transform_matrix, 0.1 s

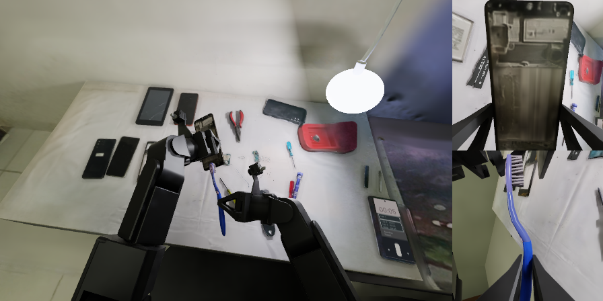R 366 29 117, 24 84 -48, 24 -53 -81, 12. L 527 77 131, 51 -45 -73, 6 -83 55, 73. Base. Camera 218 23 644, 50 0 -86, 1 -100 1
right matrix: 0.941 0.239 0.238 0.366 -0.078 -0.532 0.843 0.029 0.328 -0.813 -0.482 0.117; gripper: 0.012
left matrix: 0.858 0.060 0.510 0.527 0.326 -0.831 -0.451 0.077 0.397 0.553 -0.733 0.131; gripper: 0.073
base: 0.000 0.000 0.000

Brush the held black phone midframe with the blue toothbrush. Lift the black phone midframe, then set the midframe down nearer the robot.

right matrix: 0.945 0.227 0.235 0.365 -0.083 -0.526 0.846 0.037 0.316 -0.819 -0.478 0.114; gripper: 0.000
left matrix: 0.858 0.060 0.510 0.527 0.325 -0.833 -0.449 0.079 0.398 0.551 -0.734 0.131; gripper: 0.062
